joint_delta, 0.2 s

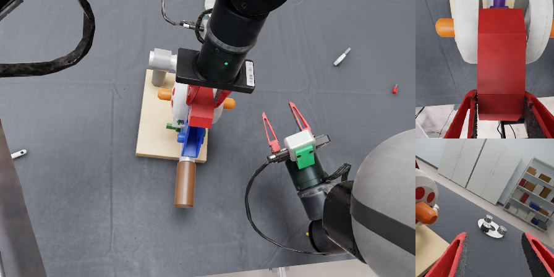R joints -14 148 -36 -146 -88 45, 360 -78 214, 97 26 1, 22 -87 44, 44. L joints -50 162 -70 -15 89 -83, 362 78 262, -13 1 -99, -14 -99 1, 36. Camera 153 198 700, 31 -25 -92, -10 -97 24

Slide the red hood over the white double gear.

R500500500500500500501 L500499500500499500464
